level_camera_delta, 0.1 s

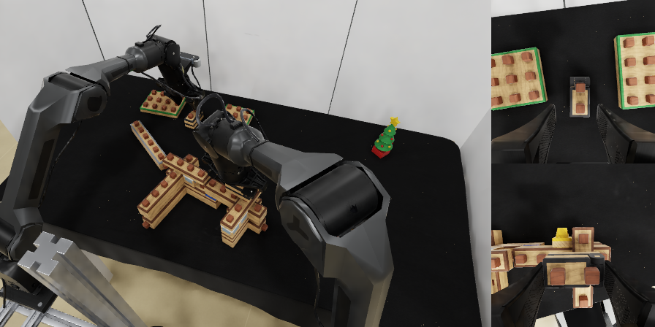R -12 595 427, 15 97 20, 84 -2 -54, 63. L -173 652 769, 12 96 24, 92 -1 -40, 48. Camera 736, 0 77 63, 100 0 0

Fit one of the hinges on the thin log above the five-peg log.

R500500500500500500460 L504509502501501501499
